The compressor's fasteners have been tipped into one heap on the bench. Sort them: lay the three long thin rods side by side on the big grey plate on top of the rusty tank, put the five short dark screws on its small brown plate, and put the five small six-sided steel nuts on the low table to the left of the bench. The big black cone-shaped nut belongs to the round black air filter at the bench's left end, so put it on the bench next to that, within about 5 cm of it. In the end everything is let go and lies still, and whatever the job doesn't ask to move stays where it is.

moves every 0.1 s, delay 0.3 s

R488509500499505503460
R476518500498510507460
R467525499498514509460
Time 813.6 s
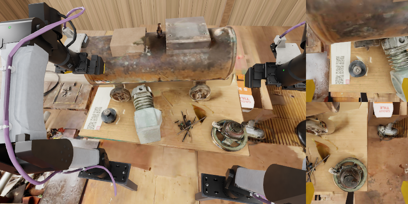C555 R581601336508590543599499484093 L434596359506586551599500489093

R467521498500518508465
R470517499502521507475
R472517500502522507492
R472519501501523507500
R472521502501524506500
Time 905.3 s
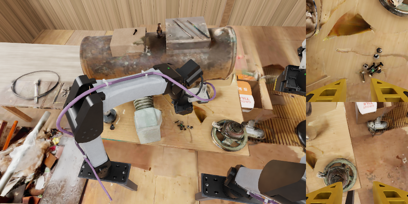C555 R594601330517590541593499465029 L526644341537592511510508401022

L505517489498505502500
L502516490498503502500
L500519490498503503500
L500519490497503503500
L500518490497503503500
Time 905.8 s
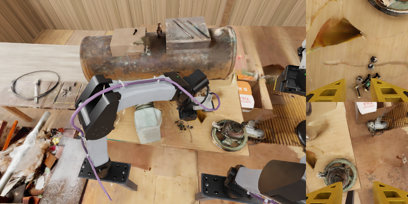C555 R594601330517590541593499465029 L530652338536593507501507400022

L500516490497502503500
L500516490498502503500
L499516490498502503500
L499514490497502503500
L499511491497502503500
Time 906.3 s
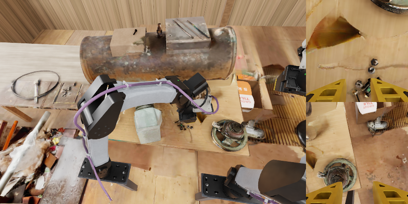C555 R594601330517590541593499465029 L531656338536593507500507400022

L499508491498502503500
L498507491498502503500
L498507490497502503500
L497507490497502504500
L497507491497501504500
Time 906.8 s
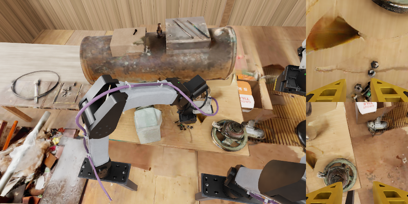C555 R594601330517590541593499465029 L531658338536593507500508400022

L496506493498501503500
L495503495498500503500
L495501497
L496501498
L498500499
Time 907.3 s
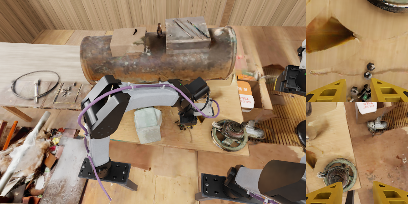C555 R594601330517590541593499465029 L532660336535593505498507400022

hold
hold
hold
L502498501
L502498501
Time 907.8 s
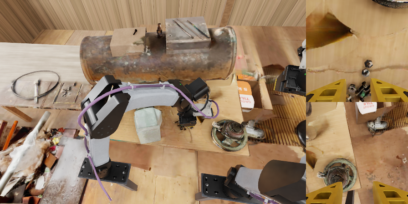C555 R594601330517590541593499465029 L531660335533594504498505400022

L502499501
L502499501
L502499501
L502498501
L500507498499492501505
L499514495497485502505
L498515495497485503500
L495518497498488504500
L493519501499491504500
L493517503500493504500
L493516503501495504500
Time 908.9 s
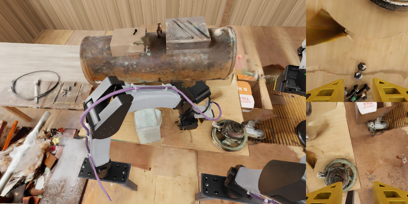C555 R594601330517590541593499465029 L531662333531595503506501400027

L494514503502496503500
L494514503502497503500
L494513504502498503500
L495513504502498503500
L495512504502498503500
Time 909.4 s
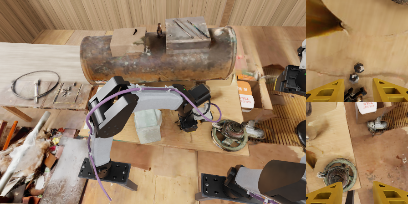C555 R594601330517590541593499465029 L530667332528596501511498401027

L495511504503498503500
L495510504503498502500
L496508504503498502500
L496507504503498502500
L496507504503498502500
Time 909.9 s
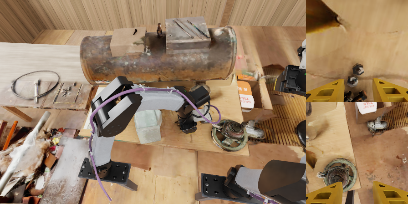C555 R594601330517590541593499465029 L529669332525597500512497401027

L496506505503498501500
L496506505503498501500
L496506505503498501500
L496505504503499501500
L497503503
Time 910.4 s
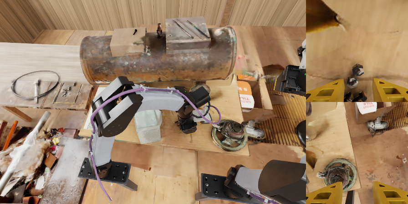C555 R594601330517590541593499465029 L529670332525597500512497401027

L499501502
L499500502
L499501502
L500500502
L499501502
hold
L499501502
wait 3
L500501502501500500495
L499501502501500500495
L500500501500500500494
L500500500500500500494
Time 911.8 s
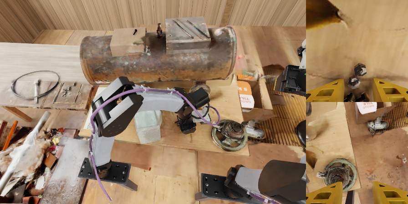C555 R594601330517590541593499465029 L529671332524597501513498401027

L500500499499500500494
L500500499499500500494
L499500498499500500494
L499500498499500501495
L499500498499500501495
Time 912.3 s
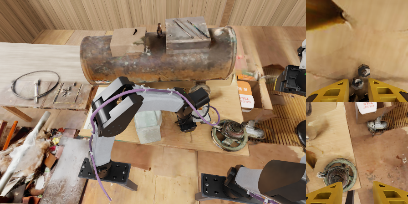C555 R594601330517590541593499465029 L529671333524597503513500401015

L498500498499500501495
L498500498499500501495
L499495499500500500507
L501491500500500498500
L501481502502500496500
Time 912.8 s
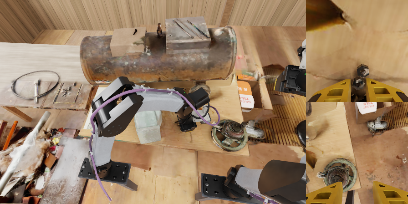C555 R594601330517590541593499465029 L529671333525597503513500401012

L502471502503500494500
L492454500503500493500
L484438499504500492500
L473429496504500492500
L464431495503500494500
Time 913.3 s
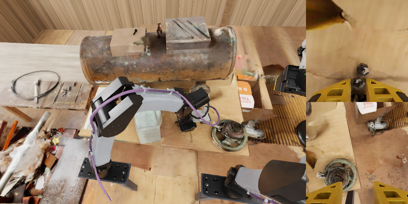C555 R594601330517590541593499465029 L529671333525597503513500401012

L470454494501501497500
L480475495
L489490495499503501500
L493493496499503500500
L496491498
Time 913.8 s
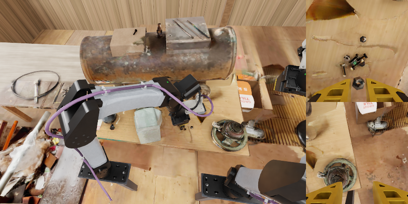C555 R594601330517590541593499465029 L521650332533594509515504401012

L497491498
L498490499
L499490499
L500491498
L501495499
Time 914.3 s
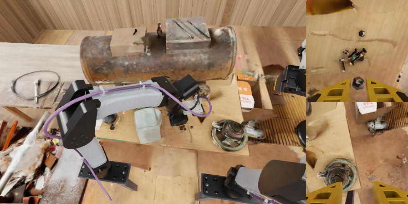C555 R594601330517590541593499465029 L519650332531595508514504401012

L501499499
hold
hold
hold
L493490507500497501500
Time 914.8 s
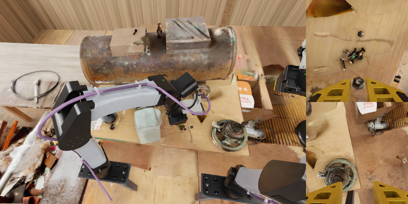C555 R594601330517590541593499465029 L518647331533594508513504401012

L486479514499494501500
L475464522499490501500
L470448527501488500500
L462443526502487499500
L455446522501487500500
L453459516499488502500
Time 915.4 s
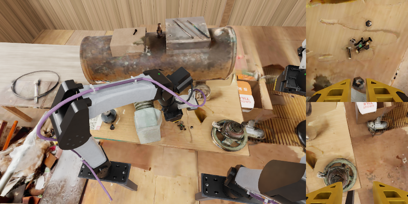C555 R594601330517590541593499465029 L512644336530595508520502402012

L457468511498489503500
L461474508498490502500
L462476507499489501500
L461475507500488500500
L461475508501488500500
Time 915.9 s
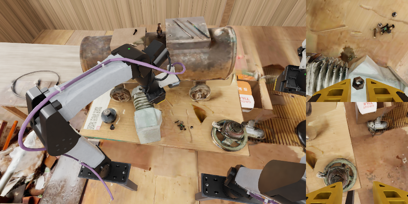C555 R594601330517590541593499465029 L495627346528595515539503408012

L460477508501487500500
L460479507501487500500
L459481506501486500500
L459482506501486500500
L459483505501485500500
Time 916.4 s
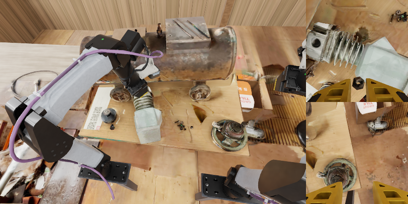C555 R594601330517590541593499465029 L478620350524595518556502417012

L459484505501485500500
L459484505501484500500
L459484505501484500500
L462484504501485500500
L462485504501485500500
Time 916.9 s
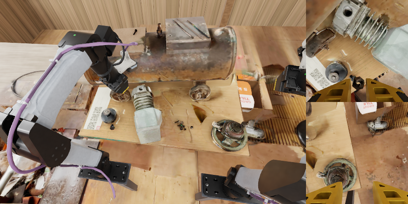C555 R594601330517590541593499465029 L460617353518596522574501432012

L461484504501485500500
L460484505501484500500
L459484507501484500500
L461487508500485500500
L461490512499486500500
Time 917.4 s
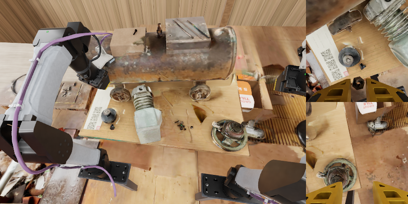C555 R594601330517590541593499465029 L442613355512596525588501453012

L461493515498487500500
L460493517499487500500
L460494519500488500500
L460496520500489500500
L460497522500490500500
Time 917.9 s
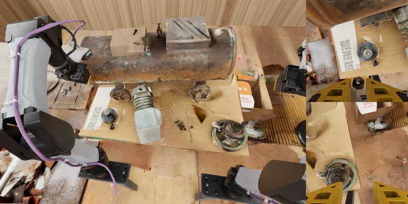C555 R594601330517590541593499465029 L426608357506596529596502472012

L460502523499491500500
L460505523499492500500
L460508523498492499500
L461512524498493499500
L462517524498494499500
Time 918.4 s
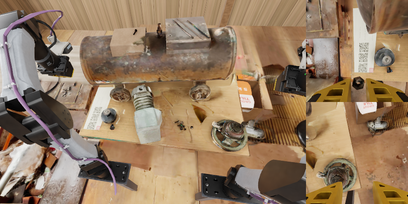C555 R594601330517590541593499465029 L407606364500595530600503491012

L463520524497495499500
L464524526498496499500
L465526528498497499500
L467530527498497499500
L468531530
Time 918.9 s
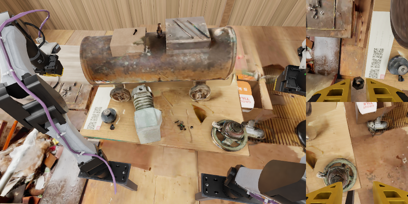C555 R594601330517590541593499465029 L392611371499596527600501502012

L469533531
L469534533
L470535535503500502500
L471537536504500502500
L472538536504500503500
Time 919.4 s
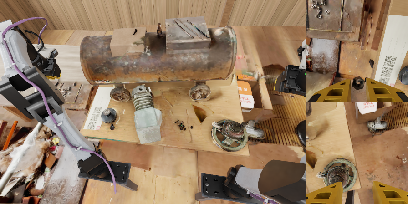C555 R594601330517590541593499465029 L382623378501598522600498505012

L473539536505500503500
L474540536505500503500
L474541536505501503500
L476543536505501504500
L477545535505501504500
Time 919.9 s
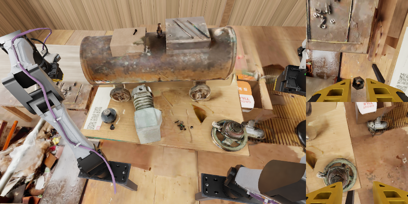C555 R594601330517590541593499465029 L374636387500598522600498506012

L479545533505501504500
L482549532505502503500
L484552531504502503500
L486554529504502503500
L489557526502502502500
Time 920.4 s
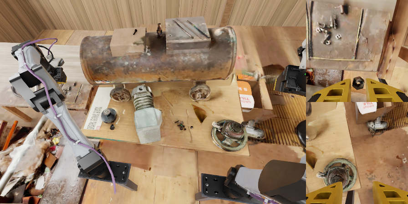C555 R594601330517590541593499465029 L368650396499597525600500505012

L493558523
L495556520
L497547517
L499541512500502500500
L501538509
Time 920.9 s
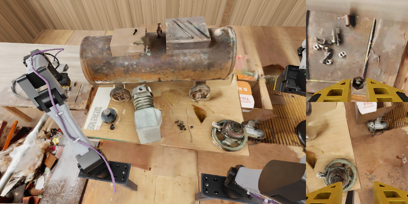C555 R594601330517590541593499465029 L364666402497596528600502504012

L503537506498502499500
L504533505
L505532504497501498500
L505530504498501498500
L504530504
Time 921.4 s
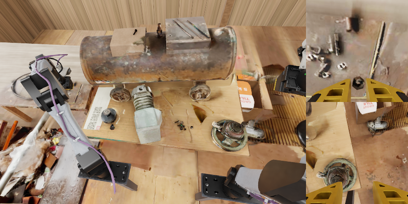C555 R594601330517590541593499465029 L362673404497596528600502504012

L504528504498501499500
L505529503498501499500
L506530502497501498500
L506530502497501498500
L505529502497501498500
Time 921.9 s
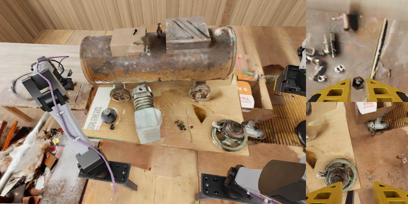C555 R594601330517590541593499465029 L362677404498596527600501504012

L505527502497501498500
L505523503
L504521504
L504519504
L504519504
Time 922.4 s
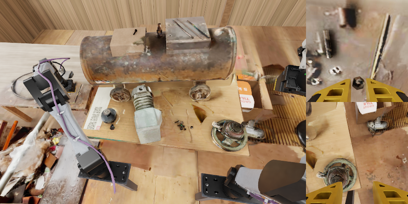C555 R594601330517590541593499465029 L363680403499597525600500504012

L504516504
L502507505
L501501506
L501501504
L500501502
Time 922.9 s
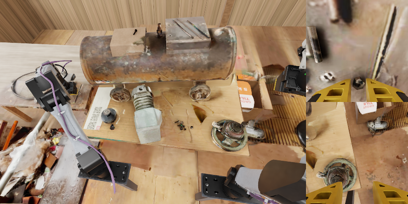C555 R594601330517590541593499465029 L364684403501597523600498503012

hold
hold
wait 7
L499501500500500501514
L499501500500500501512
L499501500500500501507
